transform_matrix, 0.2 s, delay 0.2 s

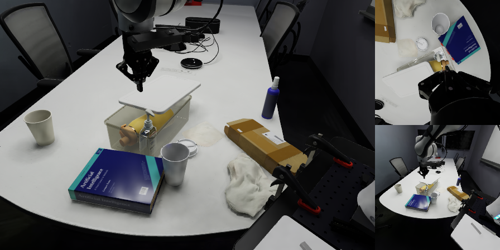R 659 157 262, 0 1 -100, 9 100 1, 0. Camera 79 543 610, 57 -59 -57, -70 -72 5
matrix: -0.996 0.093 0.005 0.659 0.093 0.996 0.005 0.157 -0.004 0.006 -1.000 0.262; gripper: 0.000

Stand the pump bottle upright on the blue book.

matrix: -0.996 0.093 0.006 0.659 0.093 0.996 0.006 0.157 -0.006 0.006 -1.000 0.261; gripper: 0.040
